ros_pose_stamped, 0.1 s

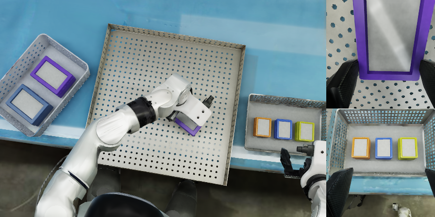R 270 -340 140, 61 12 -78, 16 -99 -3, 85. L 320 -36 36, -5 -11 -99, -91 41 0, 65. Camera 135 -35 966, 19 5 -98, 25 -97 0
right_pose: {position: {x: 0.2695, y: -0.3404, z: 0.1395}, orientation: {x: -0.941, y: -0.072, z: -0.329, w: 0.040}}
right_gripper: {position: 0.0846}
left_pose: {position: {x: 0.3198, y: -0.0363, z: 0.0360}, orientation: {x: 0.544, y: -0.837, z: 0.032, w: 0.053}}
left_gripper: {position: 0.0655}

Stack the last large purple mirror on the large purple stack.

right_pose: {position: {x: 0.2698, y: -0.3403, z: 0.1397}, orientation: {x: -0.941, y: -0.073, z: -0.329, w: 0.040}}
right_gripper: {position: 0.0847}
left_pose: {position: {x: 0.3193, y: -0.0413, z: 0.0530}, orientation: {x: 0.543, y: -0.837, z: 0.038, w: 0.059}}
left_gripper: {position: 0.0516}
